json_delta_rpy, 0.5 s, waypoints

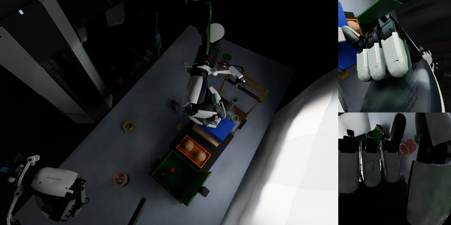R 391 -327 150, 25 -24 -94, -71 -71 -1, 25, tips 39 93 67, 40 43 72, 23 74 8, 39 72 -5, 53 72 -17. L 563 137 218, 52 -2 -85, -4 -100 0, 17, tips 31 -94 70, 31 -51 72, 20 -74 9, 32 -73 -5, 47 -73 -20. Camera 578 -108 717, -26 32 -91, 77 63 0

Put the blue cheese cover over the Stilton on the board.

{"right": {"position": {"x": -0.1, "y": 0.2, "z": -0.2}, "rotation": {"roll": 0.1, "pitch": 0.0, "yaw": 0.0}, "grip": 0.31, "thumb": {"thumb_x": 0.0, "thumb_y": -0.8, "thumb_z": -0.2}, "middle": {"middle_x": 0.0, "middle_y": 0.0, "middle_z": -0.1}}, "left": {"position": {"x": -0.4, "y": 2.8, "z": -13.8}, "rotation": {"roll": 0.3, "pitch": 0.3, "yaw": 0.3}, "grip": 0.00}}
